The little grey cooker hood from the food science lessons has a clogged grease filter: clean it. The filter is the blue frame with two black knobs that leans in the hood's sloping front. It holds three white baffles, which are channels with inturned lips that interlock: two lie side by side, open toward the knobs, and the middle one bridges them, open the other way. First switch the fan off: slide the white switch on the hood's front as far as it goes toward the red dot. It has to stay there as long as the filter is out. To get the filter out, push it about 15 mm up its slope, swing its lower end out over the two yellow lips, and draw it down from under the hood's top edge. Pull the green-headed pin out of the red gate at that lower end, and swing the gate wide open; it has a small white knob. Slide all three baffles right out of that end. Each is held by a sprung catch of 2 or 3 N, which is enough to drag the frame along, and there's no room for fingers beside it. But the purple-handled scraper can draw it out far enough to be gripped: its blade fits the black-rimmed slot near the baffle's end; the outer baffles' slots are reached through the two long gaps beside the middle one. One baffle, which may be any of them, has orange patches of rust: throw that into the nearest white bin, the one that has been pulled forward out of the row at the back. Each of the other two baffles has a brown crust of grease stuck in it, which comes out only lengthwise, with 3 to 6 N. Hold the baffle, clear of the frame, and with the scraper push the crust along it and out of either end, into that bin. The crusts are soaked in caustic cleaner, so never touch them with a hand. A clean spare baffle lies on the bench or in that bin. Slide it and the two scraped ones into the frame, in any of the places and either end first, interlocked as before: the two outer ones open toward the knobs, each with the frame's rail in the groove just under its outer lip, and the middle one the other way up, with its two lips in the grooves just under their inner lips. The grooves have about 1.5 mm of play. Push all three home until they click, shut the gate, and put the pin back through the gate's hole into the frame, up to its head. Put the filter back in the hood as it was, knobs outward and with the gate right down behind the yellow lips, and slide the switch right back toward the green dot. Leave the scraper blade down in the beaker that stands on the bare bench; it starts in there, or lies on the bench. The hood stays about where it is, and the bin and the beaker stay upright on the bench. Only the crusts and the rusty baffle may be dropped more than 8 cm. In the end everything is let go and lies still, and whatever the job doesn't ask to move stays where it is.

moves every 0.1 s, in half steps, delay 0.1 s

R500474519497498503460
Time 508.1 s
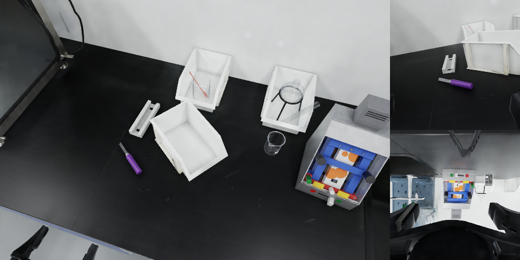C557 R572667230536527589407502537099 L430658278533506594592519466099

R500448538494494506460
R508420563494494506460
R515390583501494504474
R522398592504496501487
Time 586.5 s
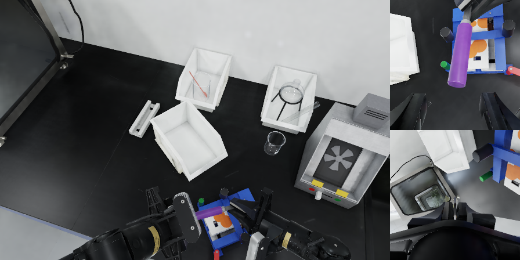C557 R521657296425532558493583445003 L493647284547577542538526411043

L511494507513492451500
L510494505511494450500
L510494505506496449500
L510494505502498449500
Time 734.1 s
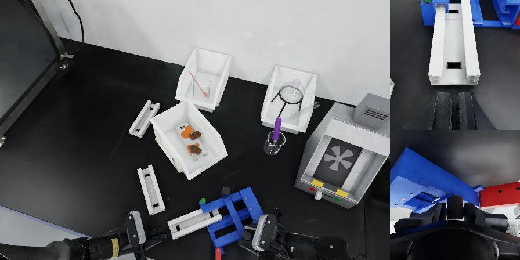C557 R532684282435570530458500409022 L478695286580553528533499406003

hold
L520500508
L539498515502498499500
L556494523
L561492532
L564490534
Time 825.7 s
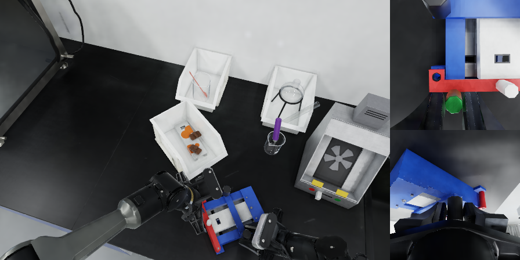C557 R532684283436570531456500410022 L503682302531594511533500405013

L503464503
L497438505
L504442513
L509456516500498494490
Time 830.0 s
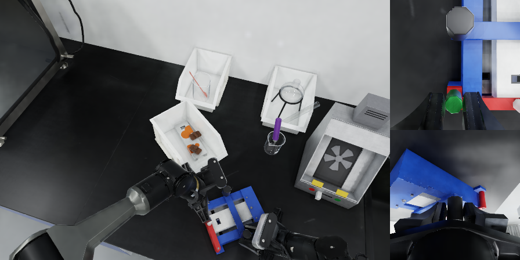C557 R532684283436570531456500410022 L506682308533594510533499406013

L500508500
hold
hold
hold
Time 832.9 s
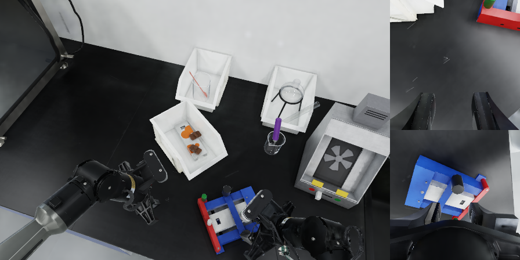C557 R534669285468592525429495430038 L472664303531594517551499414029

R502466556520548477500 L494510496
R500466557525548479500 L493510498
R499470559527548480500 L496508499
R497472562530546482500 L498506501
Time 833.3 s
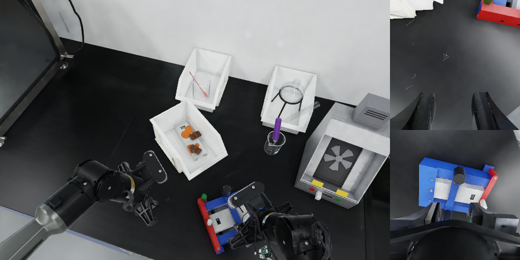C557 R532667289489594531412505454038 L471665302529594516551498414029

R498474564535544484500 L500506500
R496476563537542485500 L501504502
R492474564540540489500
R490474565542538488500
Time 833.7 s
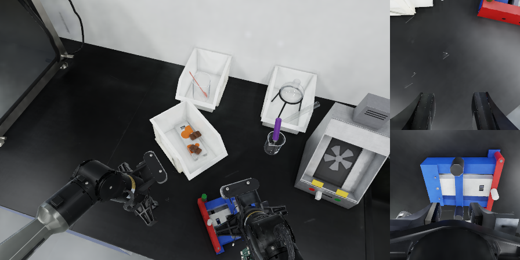C557 R530667292503593537404513476038 L471665302528595515551498414029

R489474567546536491500
R486474566548534492500
R484474566551530494500
R482474565551528496500
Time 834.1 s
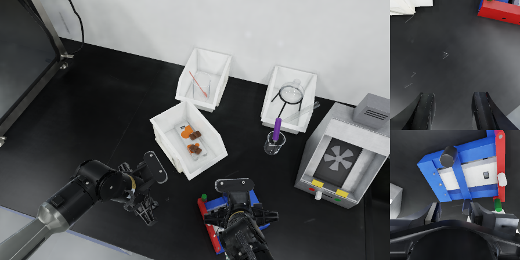C557 R528668297520586547402519507038 L471666302528595515551498414029

R478482562552526498500
R478490556551524500500
R477496552549520501500
R480500547544514500500
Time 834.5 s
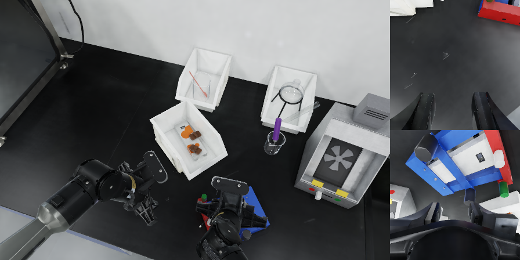C557 R526670301530578555406515530038 L471665302529595515551498414029

R481494544538506500500
R482490540534500499500
R483486537531496498500
R484486535528494497500
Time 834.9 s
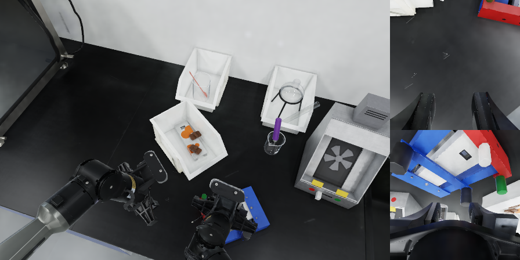C557 R524674304535571561411506545038 L471665302529595515551498414029

R484486533526494496500
R483486531526492496500
R485482530523490494500
R487478530521488493500
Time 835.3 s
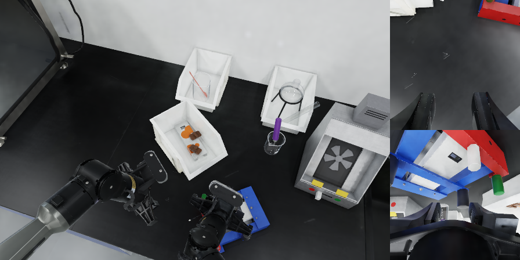C557 R523676305537568564414499551038 L471665302529595515551498414029

R488472527516484491500
R489472525513482489500
R491470524513482487500
R491470524513482487500
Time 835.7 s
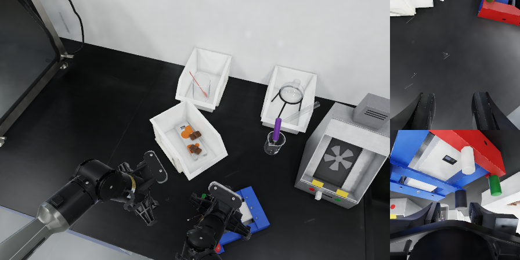C557 R522677305536567565414497550038 L471665302529595515551498414029

R492472521511484490500
R495476516509488491500
R497480511508492493500
R500482506506496494500
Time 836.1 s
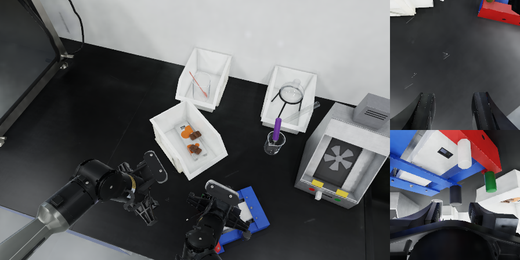C557 R521675308534563570411499545038 L471665302529595515551498414029

R501488504
R503492501
R502496499
hold
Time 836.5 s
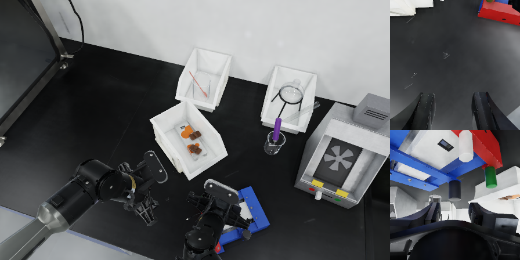C557 R521674308534561571410500544038 L471665302529595515551498414029

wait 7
R508512510
R511522520
R510530524
R511532526
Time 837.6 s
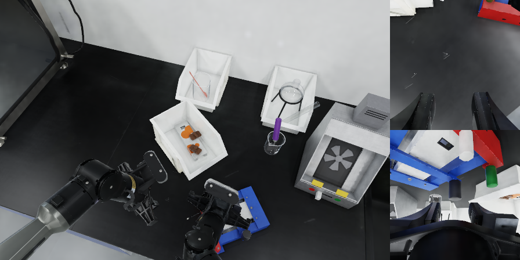C557 R522674309535561571410500544038 L471665302529595515551498414029

R509526527
R506518525
R504516524
R504516524
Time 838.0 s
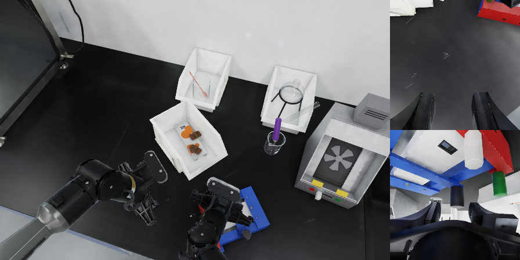C557 R524678312536561571410501544038 L471665302529595515551498414029

R504516524
R506516523
R502510518
R501506515
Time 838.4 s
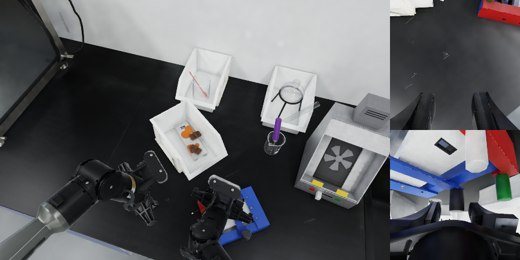C557 R525680314536561571410501544038 L471665302529595515551498414029

R499504511
R499502511
R499504511
R499504511
R501502508
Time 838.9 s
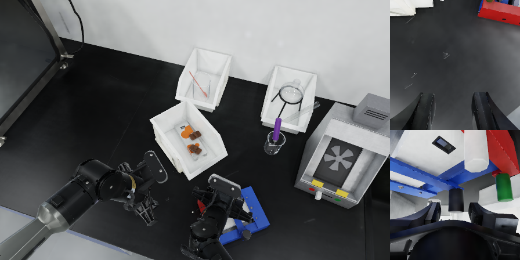C557 R525680315535561571410501544038 L471665302529595515551498414029

R499502504
hold
hold
hold
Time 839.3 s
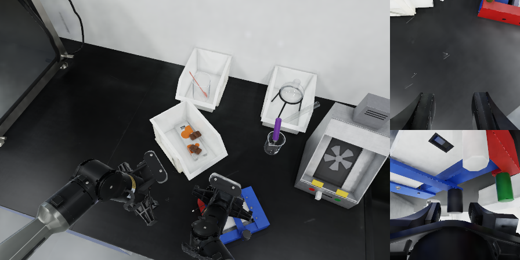C557 R525681315535561571410500544038 L471665302529595515551498414029

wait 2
R500500500498500501462
R500500500498500501462
R500500500498500501477
R499500498500500500479
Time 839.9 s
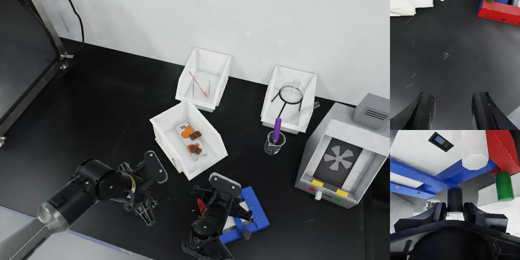C557 R525681315535561571410500544022 L471665302529595515551498414029

R499500498500500500479
R499500498500500500479
R500468500
R500438500
R513412502500488500490
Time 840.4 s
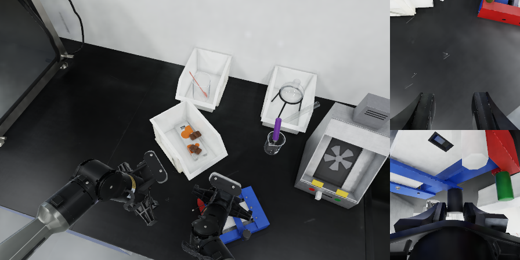C557 R524681315534563570410500544022 L471665302529595515551498414029

R531388504503480497490
R552376510508468493490
R558382510512458492490
R556394504515452489490
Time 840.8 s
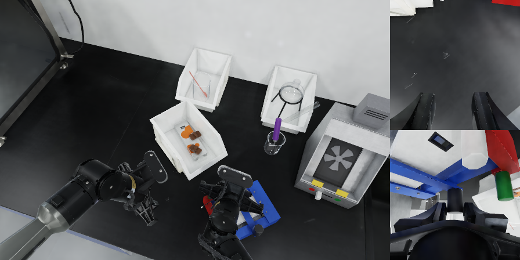C557 R530670316528564571407501536022 L471665302529595515551498414029

R549396501520450489490
R545394502527450487490
R543392503533452485490
R549400507535456484490
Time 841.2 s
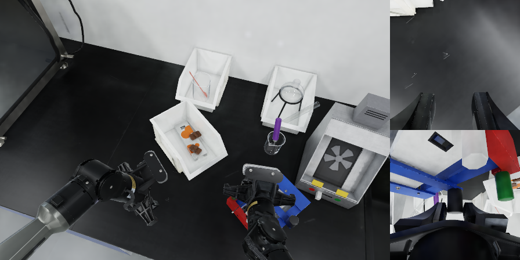C557 R542659315516559579401505516022 L471665302529595515551498414029

R550408511537460484490
R534422512532466487490
R535434511530468488490
R540442512530466488490
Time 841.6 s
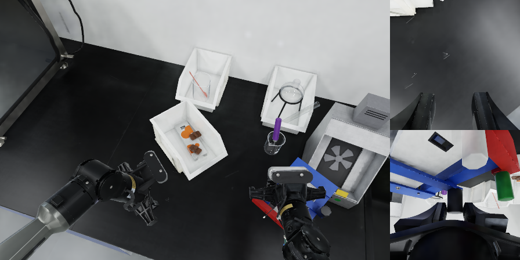C557 R554652316509550586401514502022 L471665302529595515551498414029

R540444512528468491490
R546450504527468491490
R542460499523466494490
R537468496522466497490
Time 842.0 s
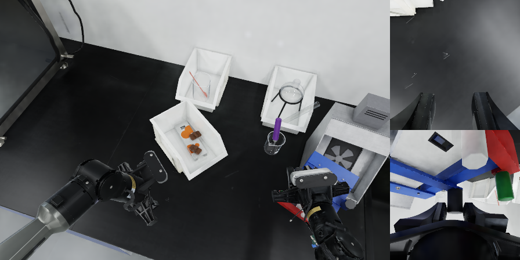C557 R566650316502543590403521492022 L471665302529595515551498414029

R527472491517470501490
R513472487516474503490
R504468488516478503490
R499464490515482506490
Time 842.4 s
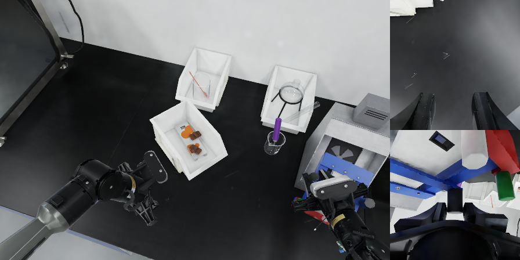C557 R575653313493541591406527481022 L471665302529595515551498414029

R496462495515484506490
R495462497515486508490
R493462498516488509490
R493462498516488509490
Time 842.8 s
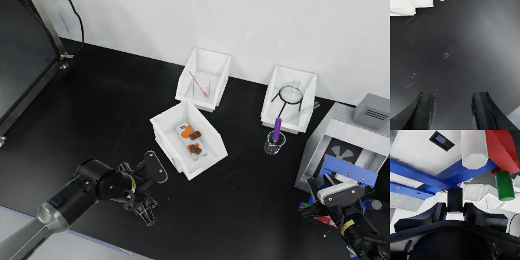C557 R578654311489542590407528475022 L471665302529595515551498414029

R496460499515490508490
R494460500515490508490
R489458504516492509490
R485456507516494511490
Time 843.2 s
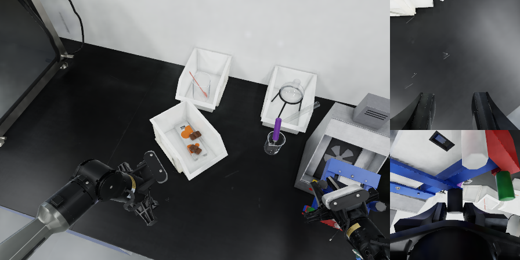C557 R579655310487542590408530473022 L471665302529595515551498414029

R482454508516494511490
R482454510516494511490
R484454509516494511490
R484456509515496512490
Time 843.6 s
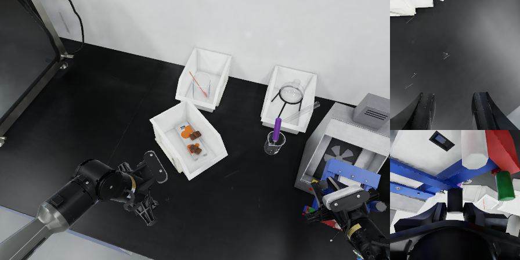C557 R579655309486542590409530472022 L471665302529595515551498414029

R486458509514498510490
R492462509511500509490
R496470508510500505490
R495478504508500504490
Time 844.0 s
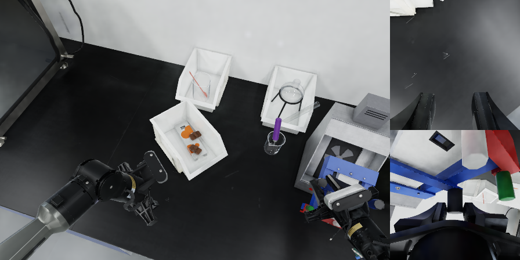C557 R578652310483538591408527472022 L471665302529595515551498414029

R496486501
R497492499
R497498499
hold
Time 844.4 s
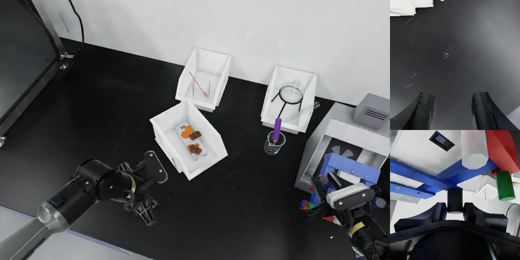C557 R578650311483535592408527473022 L471665302529595515551498414029

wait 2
R509506520
R518510540502498499490
R525518557504498499490
R525528557
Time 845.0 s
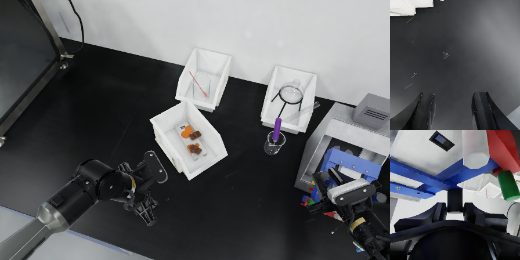C557 R579649314483534593408528473022 L471665302528595515551498414029

R520524540
R518516534502502499490
R517510532
R517506532
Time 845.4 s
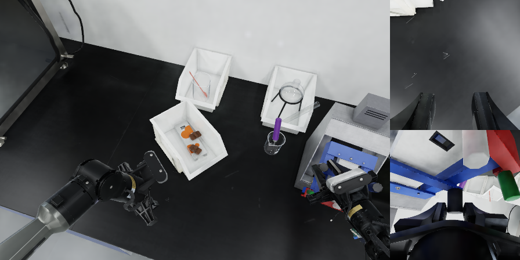C557 R582653322483533593408528473022 L471665302528595515551498414029

R514506523
R512506517
R511506515
R509506516
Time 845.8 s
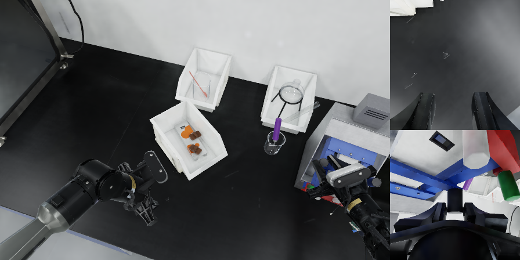C557 R584655325483533593408528473022 L471665302528595515551498414029

R509506516
R509506514
R510504511
R507500508
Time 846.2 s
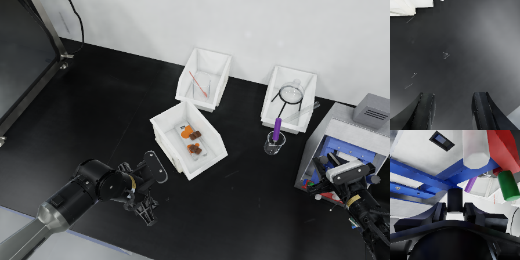C557 R585656327483533593408528473022 L471665302528595515551498414029

R506498504
R503496501
R503496501
R503496501
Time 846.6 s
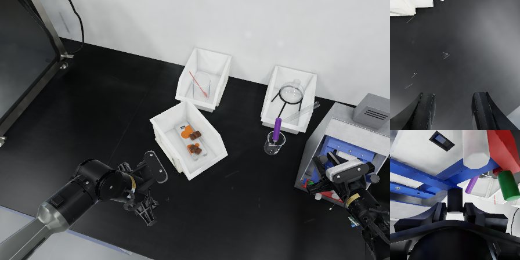C557 R585657328483533593408528473022 L471665302528595515551498414029

R504496501
R504496499
hold
hold
R506498504
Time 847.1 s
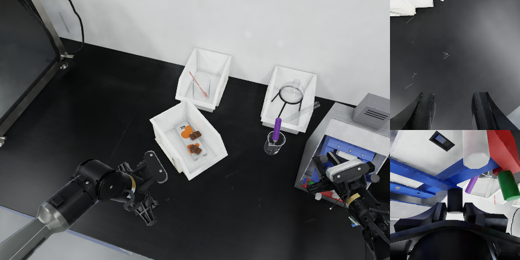C557 R585657328483533593408528473022 L471665302528595515551498414029

R509498509502504499490
R509500509
R510498511507502496490
R511494513511502494490
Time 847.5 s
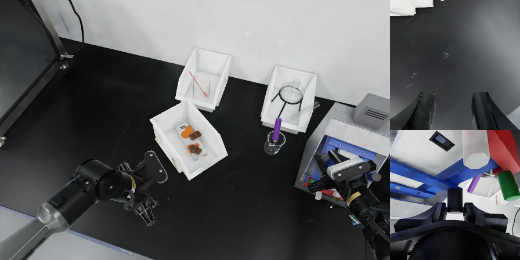C557 R586656329484532593408529474022 L471665302528595515551498414029

R508492512511500494490
R504496507506500498490
R501498504
hold
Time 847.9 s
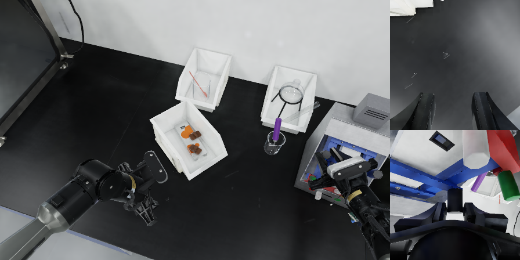C557 R587655331485529595409532476022 L471665302528595515551498414029

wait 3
R502492512512498498490
R505482522522498495490
R506480523528498491490
R504484520532498487490
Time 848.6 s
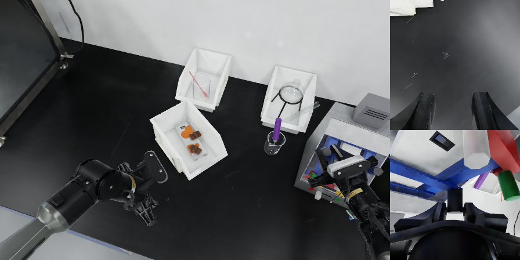C557 R588654333485523596409535477022 L471665302528595515551498414029

R501498508535498486490
R496508501537496485490
R492508496528496491490
R492506494523496492490
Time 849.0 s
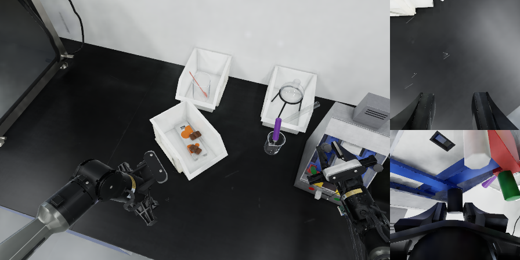C557 R589654335486508599412546484022 L471665302528595515551498414029

R494506494519498494490
R494508494519498494490
R496510493519498494490
R496510493519498494490
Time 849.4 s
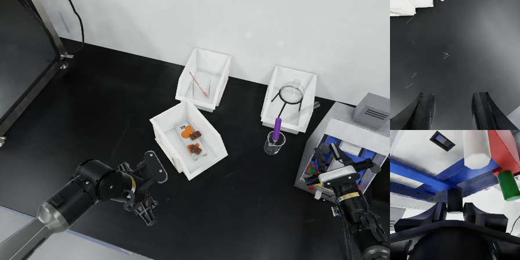C557 R589657336487500599415552489022 L471665302528595515551498414029

R496506493516498497490
R495502491511498501490
R495500491507496502490
R493500492506496500490
